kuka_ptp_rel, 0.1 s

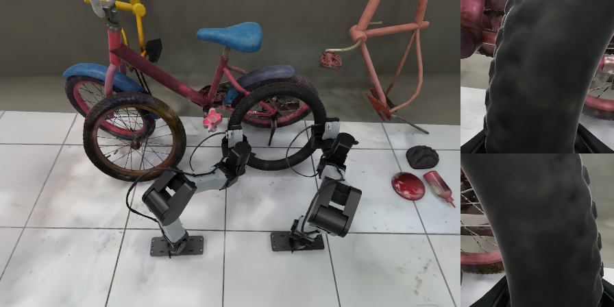R joints -28 80 36 31 -30 -9, 400 -349 208, 98 5 -18, 6 -100 4, 49. L joints -47 95 48 31 -47 -16, 385 -2 195, 98 2 -19, 3 -100 7, 49. Camera -196 34 980, 53 -2 -85, -4 -100 0

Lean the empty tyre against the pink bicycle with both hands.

R: PTP_REL {A1 0.05, A2 0.20, A3 -0.05, A4 0.18, A5 0.00, A6 0.11}
R: GRIP(5.7)
L: PTP_REL {A1 0.04, A2 0.03, A3 0.02, A4 -0.30, A5 0.06, A6 -0.14}
L: GRIP(10.2)
